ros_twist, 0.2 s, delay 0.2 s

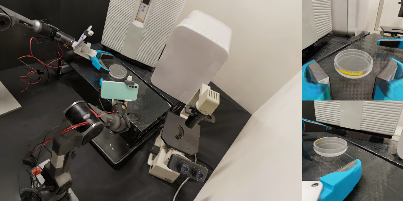R 463 -60 17, 68 71 -16, 72 -69 -2, 133. L 503 47 40, 58 -79 -21, -80 -59 4, 126. Camera -169 -514 702, 68 27 -68, 61 -72 33

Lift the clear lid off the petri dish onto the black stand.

right_twist: {linear: {x: 0.000, y: 0.000, z: 0.000}, angular: {x: 0.00, y: 0.00, z: 0.00}}
right_gripper: {position: 0.132}
left_twist: {linear: {x: -0.002, y: 0.001, z: -0.006}, angular: {x: 0.02, y: 0.00, z: -0.01}}
left_gripper: {position: 0.126}
